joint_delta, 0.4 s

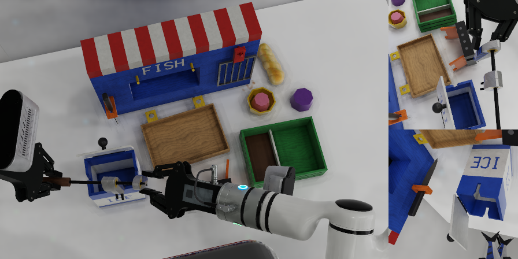R joints 22 103 34 113 5 -31 8, 299 104 215, 46 78 -43, -88 32 -35, 22. L joints -49 -54 -52 -69 64 -83 91, 330 255 230, -9 -37 -93, -97 24 -1, 14. Camera 99 70 1032, 32 -6 -95, -19 -98 0

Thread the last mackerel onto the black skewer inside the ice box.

R514527503481495489499489 L500500500500500500500486
